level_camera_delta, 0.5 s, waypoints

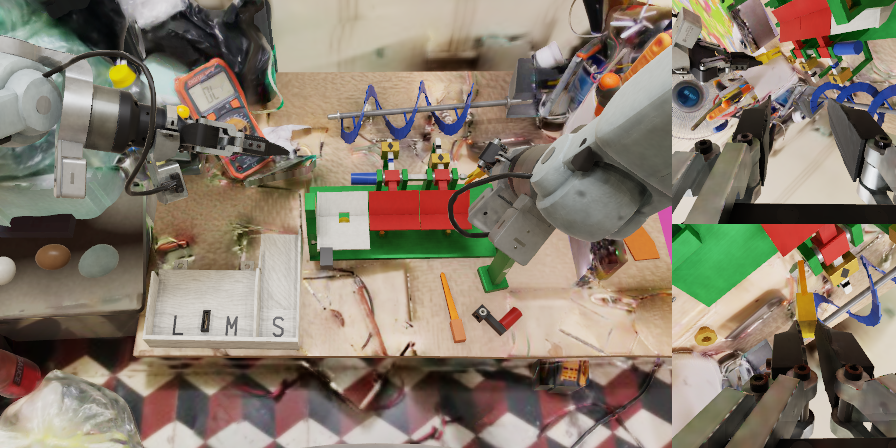R 205 697 430, -7 81 58, -82 -38 43, 9. L -81 613 402, 87 49 12, -47 72 50, 35. Camera 844, -1 90 44, 100 1 0

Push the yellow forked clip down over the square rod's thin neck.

R486503516497465473491 L500500500500500500501
